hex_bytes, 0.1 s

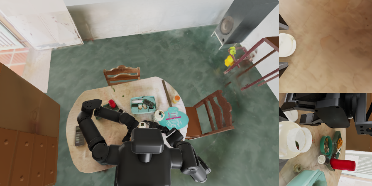R 42 1163 215, -91 34 24, 26 0 97, 55. L -30 1182 170, 0 100 -1, -86 1 50, 56. Camera 1204, 2 91 41, 100 -2 0

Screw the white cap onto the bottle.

800800800800800800DD18007F881B8008008007A9
